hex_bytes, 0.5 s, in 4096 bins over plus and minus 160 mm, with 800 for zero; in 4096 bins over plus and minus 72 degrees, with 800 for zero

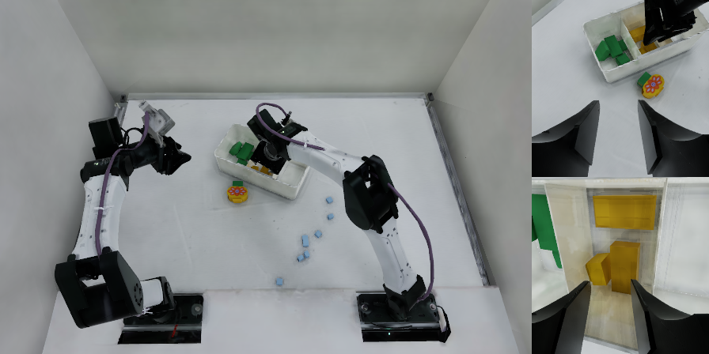R -3 896 587, -9 87 48, 86 31 -40, 40. L -215 726 516, 70 36 62, 66 -2 -75, 41. Camera 969, 0 86 52, 100 0 0

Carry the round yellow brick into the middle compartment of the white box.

73E6724357EC89371D933800800800800800800940
